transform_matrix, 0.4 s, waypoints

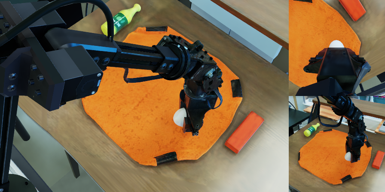R 321 -67 45, -1 0 -100, -64 -77 1, 39. Camera 52 -218 629, 36 35 -86, 70 -72 0
matrix: 0.766 -0.643 -0.011 0.321 -0.643 -0.766 0.002 -0.067 -0.010 0.006 -1.000 0.045; gripper: 0.039

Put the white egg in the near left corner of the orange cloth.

matrix: 0.762 -0.647 -0.019 0.263 -0.647 -0.763 0.010 0.060 -0.021 0.004 -1.000 0.065; gripper: 0.000
